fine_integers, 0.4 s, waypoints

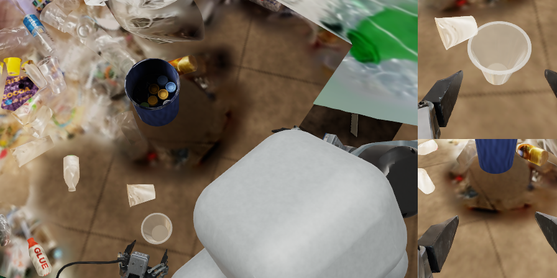R 239 -261 230, 73 29 -61, 37 -93 0, 80. L 242 122 116, 44 -62 -65, -82 -57 0, 84. Camera 23 107 1484, 24 -20 -95, -64 -77 0
23909,-26078,22958,-26334,-5091,-12872,7986,24242,12235,11595,22574,-11755,10415,8378

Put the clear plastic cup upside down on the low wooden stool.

23908,-26078,22957,-26325,-5106,-12879,8010,27027,8496,5857,22487,-11765,10547,7870
